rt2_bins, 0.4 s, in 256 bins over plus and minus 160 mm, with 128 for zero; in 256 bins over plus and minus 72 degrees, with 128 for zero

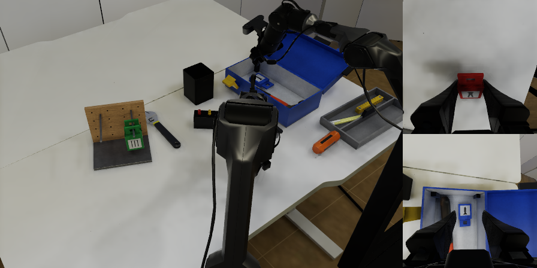R 583 -266 110, 45 -15 -88, 9 -97 21, 53. L 282 30 26, 0 -3 -100, -100 -2 0, 46. Camera -230 524 803, 61 -41 -68, -56 -83 0

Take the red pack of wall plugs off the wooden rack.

0 128 128 128 128 128 128 123 128 128 128 128 128 128 144
